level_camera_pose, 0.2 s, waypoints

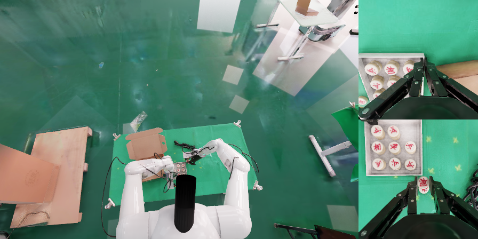R 46 1392 364, -42 91 -1, -7 -2 100, 24. L -92 1423 239, 0 100 -3, -100 -1 -7, 2. Camera 1442, -2 88 48, 100 2 0
R511848341458591499493498600024 L477856310500600497400499493002

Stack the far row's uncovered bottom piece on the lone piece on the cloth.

R514849342458591499493498600020 L477856310500600497400499493000
